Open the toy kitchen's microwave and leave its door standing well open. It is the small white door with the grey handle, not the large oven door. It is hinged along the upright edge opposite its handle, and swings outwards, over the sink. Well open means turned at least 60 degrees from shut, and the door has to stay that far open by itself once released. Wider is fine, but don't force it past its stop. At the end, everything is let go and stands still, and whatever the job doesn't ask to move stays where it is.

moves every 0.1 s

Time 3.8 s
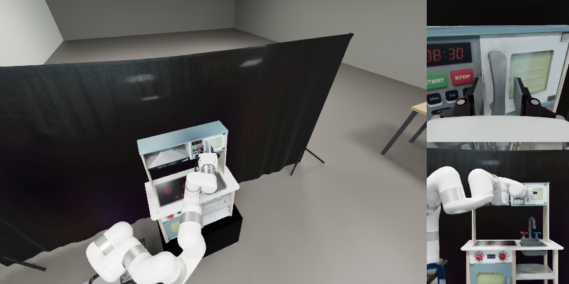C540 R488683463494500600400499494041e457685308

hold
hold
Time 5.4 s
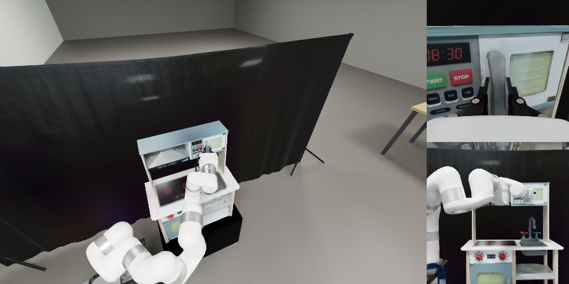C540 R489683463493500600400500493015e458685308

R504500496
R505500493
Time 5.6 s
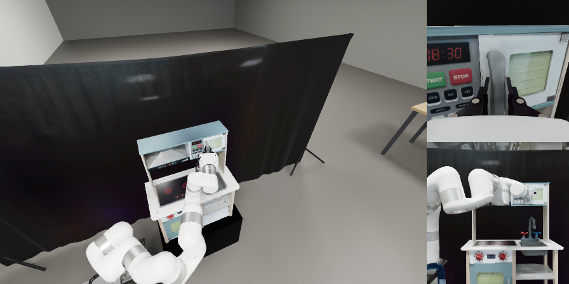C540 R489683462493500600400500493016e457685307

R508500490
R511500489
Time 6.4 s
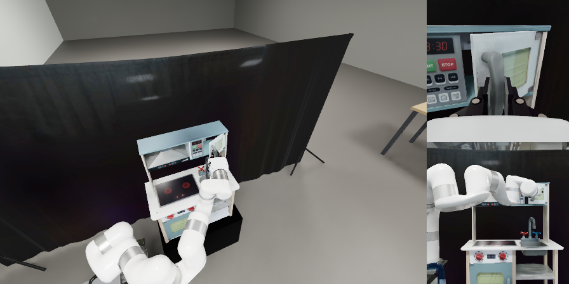C540 R501683453485500599401500485015e454683304

R534501490500495500500
R533501493500494500500
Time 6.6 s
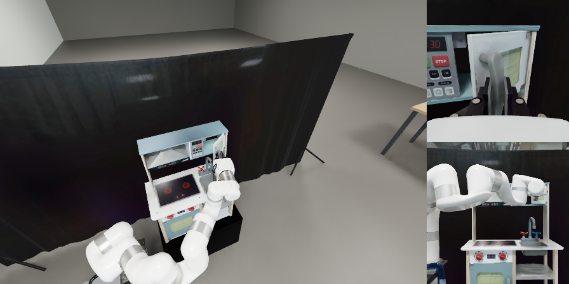C540 R507683451480500598402500480014e456683306

R534501496500494500500
R533500499500492500500
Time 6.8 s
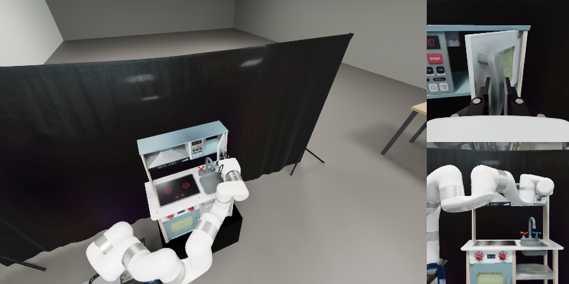C540 R513683450473500596404500473014e459684310

R531500502500492500500
R529500504500493500500
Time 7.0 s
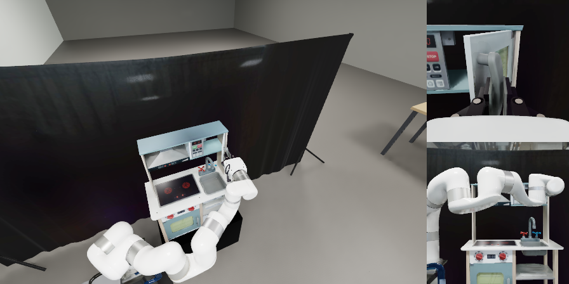C540 R518683451467500594406500467013e462685317

R522500505500494500500
R518500505500495500500
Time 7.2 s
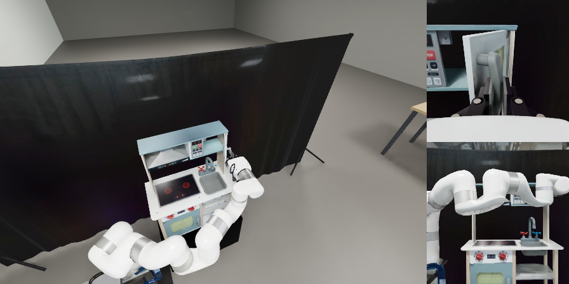C540 R522683451462500593407500462013e464686322

R512500504500497500500
R509500503501498500500
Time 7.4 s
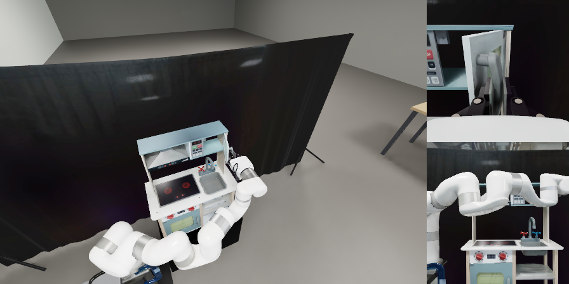C540 R524683452460500592408500460012e466688326

R503500502
R502500501
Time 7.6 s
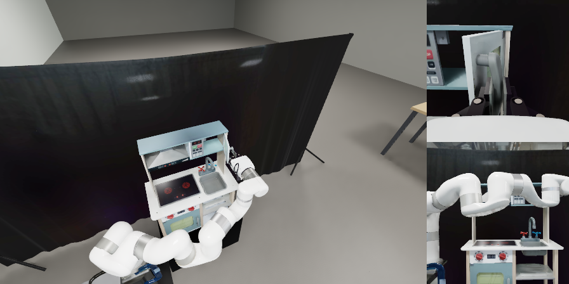C540 R524683452460500592408500460012e466688328

hold
hold
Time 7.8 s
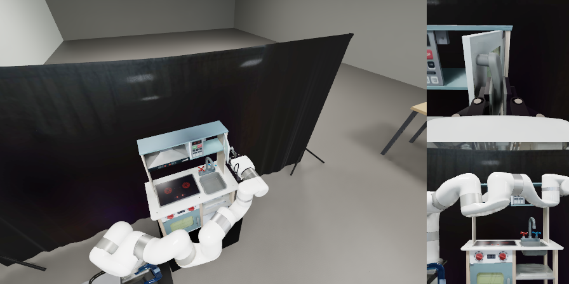C540 R524683452460500592408500460012e466688328

R503500501500500500517
R506500502500500500518
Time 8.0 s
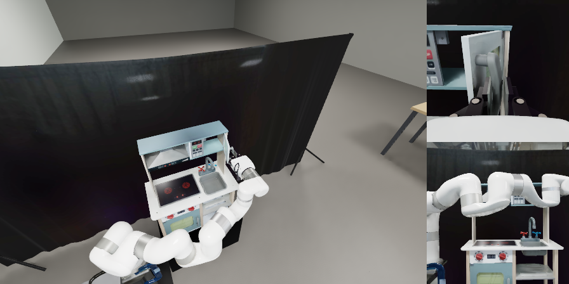C540 R525683453460500591409500460021e466688328

R507500499500501500513
R507500495
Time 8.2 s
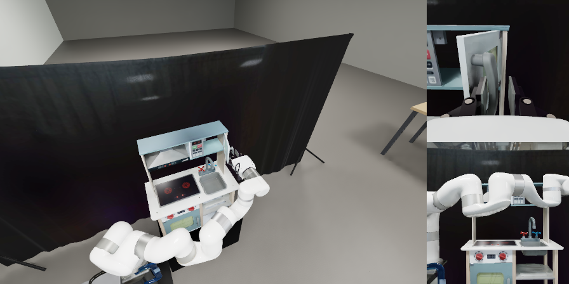C540 R526683452460500592408500460028e466689329

R509500483
R513500473
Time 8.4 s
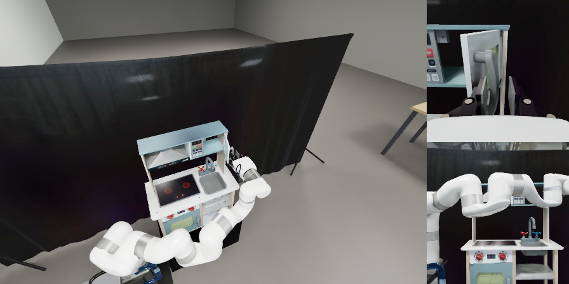C540 R527683449459500591409500459028e466689328

R518500466
R519500464
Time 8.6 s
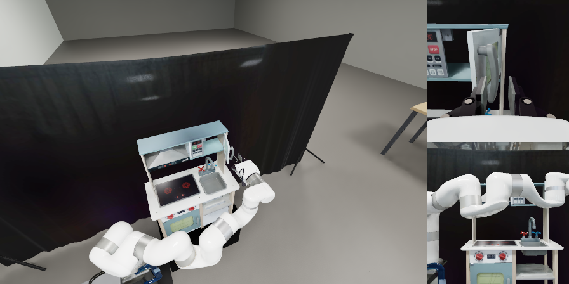C540 R530683442459500591409500459028e466690326

R515499471
R512499479
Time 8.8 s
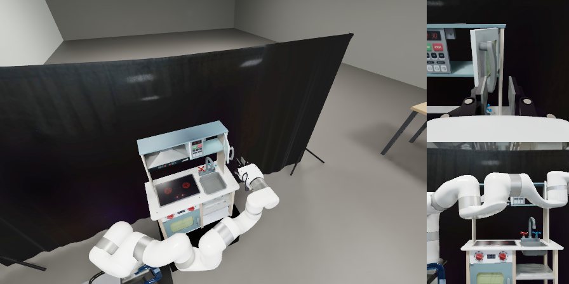C540 R533683436460500592408500460028e466690325

R505499490
R502499497
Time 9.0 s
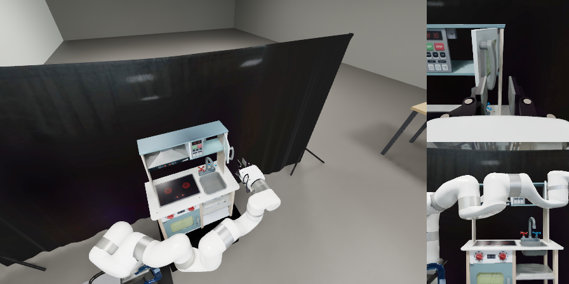C540 R534683435460500592408500460028e466691325

hold
hold
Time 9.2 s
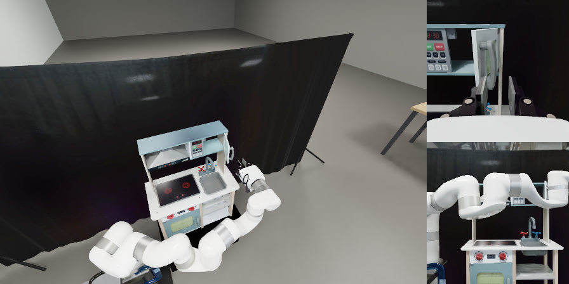C540 R534683435460500592408500460028e466691325

hold
hold
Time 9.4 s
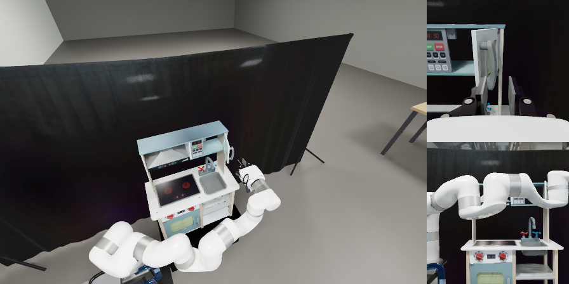C540 R534683435460500592408500460028e466691325

hold
hold
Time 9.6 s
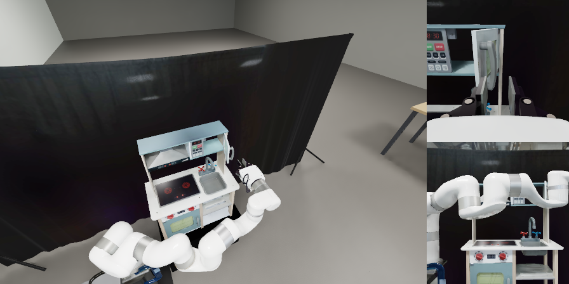C540 R534683435460500592408500460028e466691325

hold
hold
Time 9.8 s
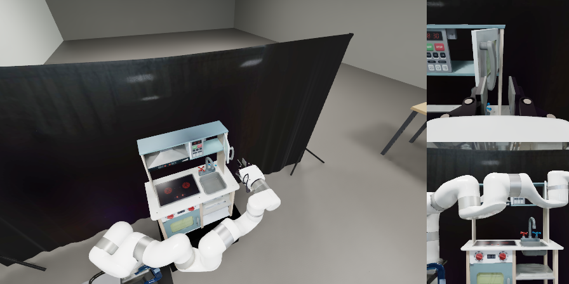C540 R534683435460500592408500460028e466691325

hold
hold
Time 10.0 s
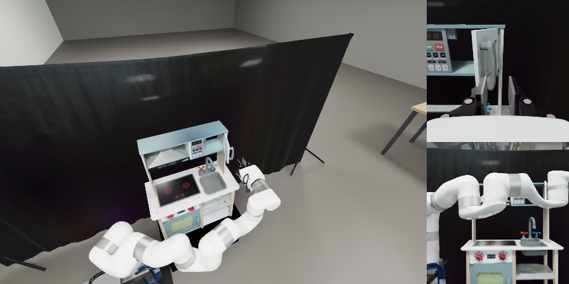C540 R534683435460500592408500460028e466691325

hold
hold
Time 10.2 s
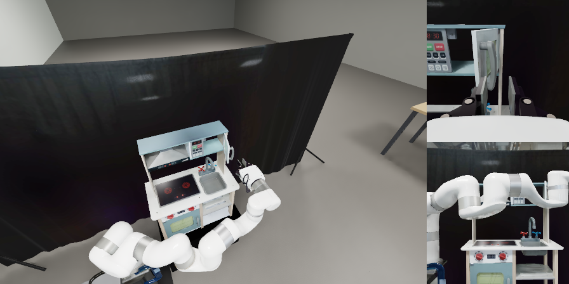C540 R534683435460500592408500460028e466691325

done
